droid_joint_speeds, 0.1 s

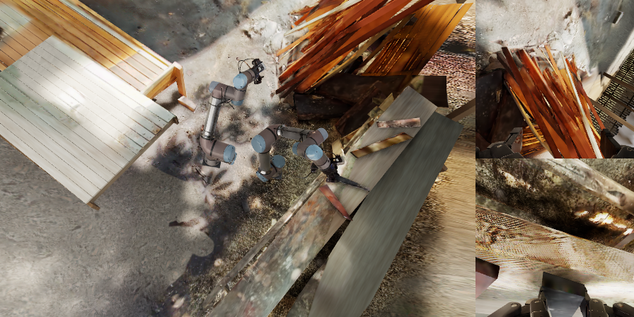R joints -220 -71 -60 -96 111 -21, -262 -534 418, -14 -72 -68, 98 -17 -1, 38. L joints -100 -72 -59 -77 75 67, 364 13 497, 79 -40 -46, 59 30 75, 87. Camera -804 84 1822, 37 -1 -93, 16 -98 8

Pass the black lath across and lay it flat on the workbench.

[-0.02, -0.01, 0.02, 0.00, 0.02, 0.00, 0.25, 0.00, 0.00, 0.00, 0.00, 0.00, 0.00, 0.00]
